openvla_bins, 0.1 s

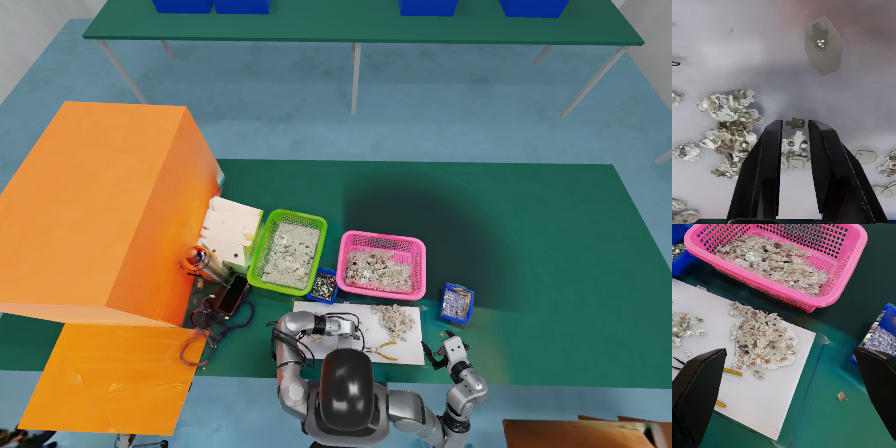R 313 359 885, -28 -40 87, 93 -32 16, 82. L 34 422 1080, -1 47 88, -100 -8 3, 16. Camera 1164, 0 -46 -89

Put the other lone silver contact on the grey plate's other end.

128 128 128 128 128 128 255 128 128 127 128 128 128 30
